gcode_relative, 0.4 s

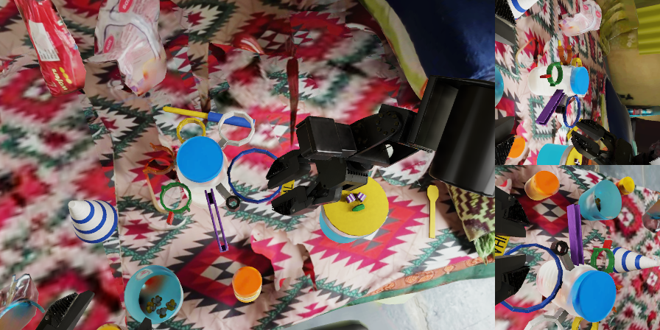R 358 -90 154, 3 65 -76, 100 -5 0, 21. L 241 171 195, 75 -56 -35, -60 -80 -2, 82. Camera 158 6 865, 34 -8 -94, -23 -97 0

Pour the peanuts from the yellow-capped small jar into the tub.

T1 G91 G1 X-0.2 Y-1.4 Z1.5 A0.0 B0.0 C0.0 S22.1
T2 G91 G1 X-17.7 Y14.4 Z-1.5 A-0.9 B-2.0 C4.2 S82.4
